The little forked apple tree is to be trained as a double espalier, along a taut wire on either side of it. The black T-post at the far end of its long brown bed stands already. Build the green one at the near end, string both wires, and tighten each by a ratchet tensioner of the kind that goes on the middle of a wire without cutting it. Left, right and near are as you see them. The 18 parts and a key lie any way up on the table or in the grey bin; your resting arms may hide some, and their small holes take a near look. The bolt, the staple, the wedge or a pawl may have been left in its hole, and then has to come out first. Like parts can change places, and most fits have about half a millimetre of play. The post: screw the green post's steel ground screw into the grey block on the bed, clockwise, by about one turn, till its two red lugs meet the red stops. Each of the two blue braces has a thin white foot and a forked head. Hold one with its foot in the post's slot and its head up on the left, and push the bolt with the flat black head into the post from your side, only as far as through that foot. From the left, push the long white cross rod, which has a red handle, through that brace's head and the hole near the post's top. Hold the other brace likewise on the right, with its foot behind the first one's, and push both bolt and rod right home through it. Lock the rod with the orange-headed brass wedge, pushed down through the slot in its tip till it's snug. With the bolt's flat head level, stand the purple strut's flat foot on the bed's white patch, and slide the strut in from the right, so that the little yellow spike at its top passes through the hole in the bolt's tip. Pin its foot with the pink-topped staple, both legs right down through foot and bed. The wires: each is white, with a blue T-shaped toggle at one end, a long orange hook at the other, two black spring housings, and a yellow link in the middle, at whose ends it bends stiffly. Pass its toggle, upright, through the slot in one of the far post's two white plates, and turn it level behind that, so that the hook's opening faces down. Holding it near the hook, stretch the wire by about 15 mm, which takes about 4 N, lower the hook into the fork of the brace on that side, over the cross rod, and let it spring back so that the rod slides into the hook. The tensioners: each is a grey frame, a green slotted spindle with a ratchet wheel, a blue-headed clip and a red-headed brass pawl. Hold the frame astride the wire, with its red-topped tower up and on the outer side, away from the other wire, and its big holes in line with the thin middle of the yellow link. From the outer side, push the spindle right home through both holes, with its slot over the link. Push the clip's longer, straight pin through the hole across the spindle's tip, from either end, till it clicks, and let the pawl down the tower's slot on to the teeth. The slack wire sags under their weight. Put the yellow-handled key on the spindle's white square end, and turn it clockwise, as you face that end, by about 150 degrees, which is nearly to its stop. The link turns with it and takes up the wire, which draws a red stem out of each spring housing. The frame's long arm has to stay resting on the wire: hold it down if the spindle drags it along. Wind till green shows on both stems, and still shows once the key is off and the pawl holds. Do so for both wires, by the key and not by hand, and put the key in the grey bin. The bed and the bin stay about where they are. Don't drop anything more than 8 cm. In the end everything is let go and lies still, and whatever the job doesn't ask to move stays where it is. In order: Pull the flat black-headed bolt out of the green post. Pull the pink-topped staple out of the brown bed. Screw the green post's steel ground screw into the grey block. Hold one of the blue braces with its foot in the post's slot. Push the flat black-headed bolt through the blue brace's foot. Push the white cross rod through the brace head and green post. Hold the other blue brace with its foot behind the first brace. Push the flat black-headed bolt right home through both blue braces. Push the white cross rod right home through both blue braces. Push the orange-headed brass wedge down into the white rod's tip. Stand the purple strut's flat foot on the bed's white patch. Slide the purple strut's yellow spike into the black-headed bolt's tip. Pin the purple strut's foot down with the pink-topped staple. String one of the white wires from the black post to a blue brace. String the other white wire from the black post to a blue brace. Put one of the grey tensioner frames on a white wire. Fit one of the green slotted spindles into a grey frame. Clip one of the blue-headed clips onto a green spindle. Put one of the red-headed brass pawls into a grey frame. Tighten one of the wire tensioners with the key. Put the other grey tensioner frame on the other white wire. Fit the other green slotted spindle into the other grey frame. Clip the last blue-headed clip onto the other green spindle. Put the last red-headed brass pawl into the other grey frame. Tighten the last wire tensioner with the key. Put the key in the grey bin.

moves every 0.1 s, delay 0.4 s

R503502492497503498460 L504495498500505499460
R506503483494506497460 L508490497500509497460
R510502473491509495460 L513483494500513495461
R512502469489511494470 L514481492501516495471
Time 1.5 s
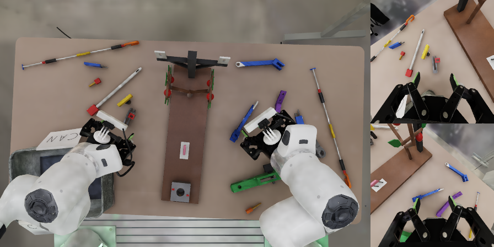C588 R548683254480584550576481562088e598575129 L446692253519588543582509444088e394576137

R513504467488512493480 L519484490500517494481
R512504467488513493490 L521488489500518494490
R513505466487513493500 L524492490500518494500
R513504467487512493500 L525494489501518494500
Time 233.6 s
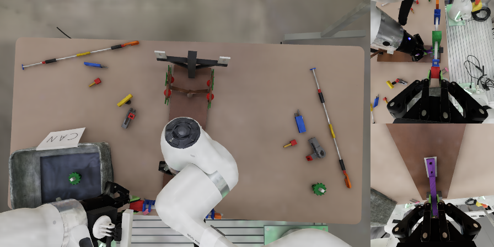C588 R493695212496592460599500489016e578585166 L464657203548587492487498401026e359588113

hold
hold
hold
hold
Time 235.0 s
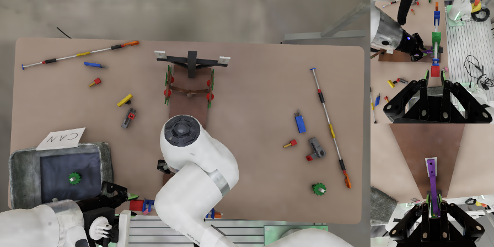C588 R493691214496592460599500489029e579585166 L462654203548587492487498401039e359588112

hold
hold
hold
hold
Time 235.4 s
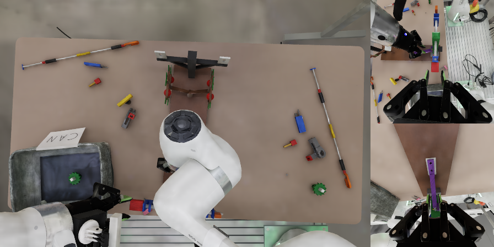C588 R493688215496592460599499489029e579584166 L460651203548587491487498401039e358589111

hold
hold
hold
hold
hold
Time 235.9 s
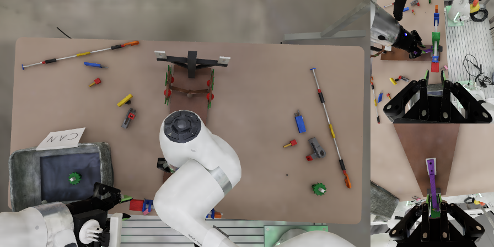C588 R493688215496592461599500489029e579584165 L460651203548587492487498401040e358589111

R501496502 L498497500500500500507
R502492504 L495494500500499501507
R515491504501499500500 L491498496497494505506
R527493504502498499500 L489503492495489509500
R536498503503497499500 L492507491496489509500
R536500501504497500500 L494507493497490508500
R534502501503498500500 L494507494496490507500
R535502502503498500500 L494507495497490507500
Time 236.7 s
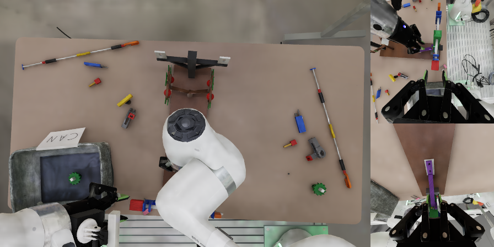C588 R499686217497593462600500490029e581583162 L457651202543590492496493400046e359589110

R534502502502497499500 L495507494498490507500
R534502502503497499500 L495508494498490507500
R535502502503497499500 L495508494498490507500
R536502502503497499500 L495507494498490506500
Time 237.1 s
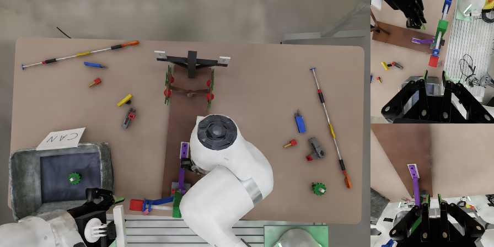C588 R513686217499594466600499494029e585579153 L455654200534594494512489401047e363589106

R537502502502497499500 L495507494499490507500
R536502503502497499500 L494507494499490507500
R536502502502497499500 L494507494500489507500
R535502502502497499500 L494507494500489506500
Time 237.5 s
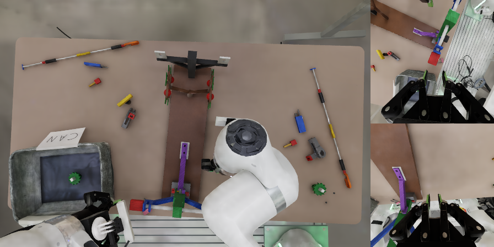C588 R528686217501595470600498498029e588577145 L454657198526597496528488405047e366589103

R535503502501497499500 L495508493500490506500
R536502503501497499500 L495508493500490506500
R536502503501497499500 L495508494501489506500
R536501502501497499500 L495508494501489506500
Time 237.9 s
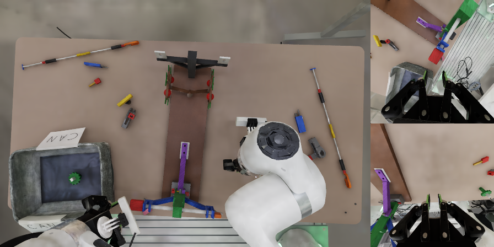C588 R543687217503596472600497502029e591576138 L452661196517599499544491410047e369589100

R536502501501497499500 L496508493502489506500
R536502502501497499500 L497508494502489506500
R536502503501497499500 L497509494502489506500
R536502503501497499500 L497509494502489505500
